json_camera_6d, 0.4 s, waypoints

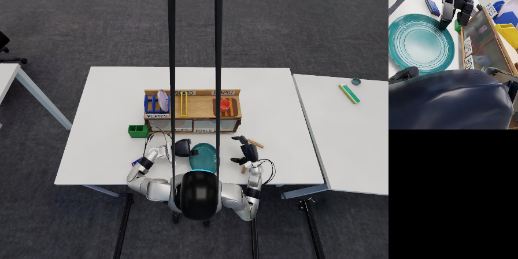R 186 93 976, -91 -8 41, -1 -98 -22, 94, tips -24 27 117, -28 136 118, -53 46 56. L -15 115 1028, 42 17 89, 90 3 -43, 4, tips 5 79 120, 10 98 119, 51 52 62. Camera 1049, 2 -46 -89
{"right": {"position": [0.186, 0.093, 0.976], "rotation": [-0.421, 0.202, -0.884, -0.009, -0.976, -0.219], "gripper": 0.094, "thumb": [-0.024, 0.027, 0.117], "index": [-0.028, 0.136, 0.118], "middle": [-0.053, 0.046, 0.056]}, "left": {"position": [-0.015, 0.115, 1.028], "rotation": [0.097, -0.985, 0.144, 0.904, 0.026, -0.427], "gripper": 0.004, "thumb": [0.005, 0.079, 0.120], "index": [0.010, 0.098, 0.119], "middle": [0.051, 0.052, 0.062]}}

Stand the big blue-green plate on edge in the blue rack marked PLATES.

{"right": {"position": [0.191, 0.091, 0.974], "rotation": [-0.431, 0.202, -0.880, 0.000, -0.975, -0.223], "gripper": 0.094, "thumb": [-0.024, 0.027, 0.117], "index": [-0.028, 0.136, 0.118], "middle": [-0.053, 0.046, 0.056]}, "left": {"position": [-0.013, 0.111, 1.023], "rotation": [0.088, -0.987, 0.134, 0.893, 0.018, -0.450], "gripper": 0.000, "thumb": [0.005, 0.079, 0.120], "index": [0.010, 0.098, 0.119], "middle": [0.051, 0.052, 0.062]}}
